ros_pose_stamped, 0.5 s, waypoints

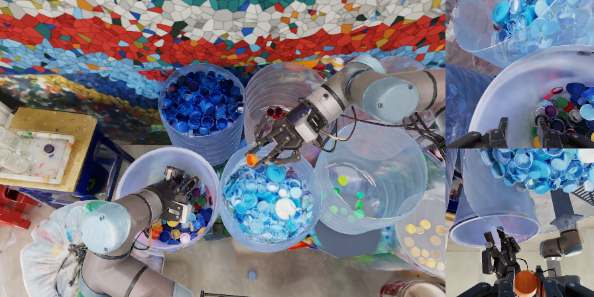R 511 -86 373, -30 85 -42, -95 -31 6, 28. L 525 96 247, 40 -42 -81, -76 34 -55, 40. Camera 299 41 1005, 37 -9 -92, -23 -97 0
right_pose: {position: {x: 0.5112, y: -0.0856, z: 0.3730}, orientation: {x: -0.673, y: 0.509, z: 0.449, w: 0.295}}
right_gripper: {position: 0.0282}
left_pose: {position: {x: 0.5253, y: 0.0959, z: 0.2470}, orientation: {x: -0.489, y: 0.817, z: -0.298, w: 0.066}}
left_gripper: {position: 0.0397}

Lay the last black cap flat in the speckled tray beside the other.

right_pose: {position: {x: 0.5240, y: -0.1529, z: 0.3826}, orientation: {x: -0.697, y: 0.553, z: 0.396, w: 0.227}}
right_gripper: {position: 0.0002}
left_pose: {position: {x: 0.5497, y: 0.1008, z: 0.1819}, orientation: {x: -0.739, y: 0.656, z: -0.155, w: 0.006}}
left_gripper: {position: 0.0399}
